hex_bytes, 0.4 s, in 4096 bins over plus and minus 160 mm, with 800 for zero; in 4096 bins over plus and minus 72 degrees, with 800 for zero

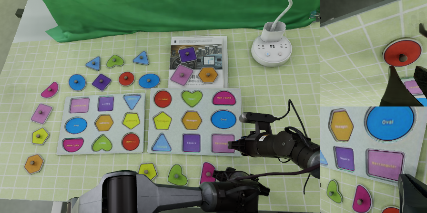R 144 795 220, -38 89 27, 92 38 3, 1. L 132 797 124, 14 94 31, -93 2 36, 33. Camera 837, -11 90 41, 99 12 0

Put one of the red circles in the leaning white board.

7F3816818800800800FE78408178697F98007FBB86
